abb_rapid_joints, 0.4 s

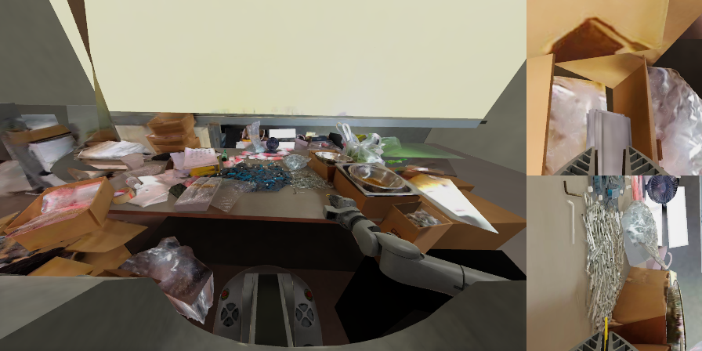R joints -91 -68 -33 -129 -21 -50 -10, 348 -319 96, 96 -6 -27, 27 -8 96, 1. L joints 160 42 -40 -133 -117 -11 53, -15 593 -24, 38 42 -83, 92 -24 31, 18. Base. Camera -236 23 564, 86 0 -51, 0 -100 0
T_ROB_R: MoveAbsJ [-91.2,-67.9,-32.5,-128.7,-20.5,-50.2,-9.7], vmax, fine, tool0;
T_ROB_R: g_MoveTo 1.3;
T_ROB_L: MoveAbsJ [159.8,42.2,-40.0,-132.8,-116.7,-11.1,52.9], vmax, fine, tool0;
T_ROB_L: g_MoveTo 18.0;
Set_base [0.0,0.0,0.0];

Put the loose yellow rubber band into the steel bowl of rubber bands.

T_ROB_R: MoveAbsJ [-88.8,-68.2,-32.4,-130.0,-19.9,-52.1,-5.7], vmax, fine, tool0;
T_ROB_R: g_MoveTo 1.6;
T_ROB_L: MoveAbsJ [159.5,42.0,-40.0,-132.8,-116.6,-10.8,53.0], vmax, fine, tool0;
T_ROB_L: g_MoveTo 20.5;
Set_base [-0.1,0.1,0.0];
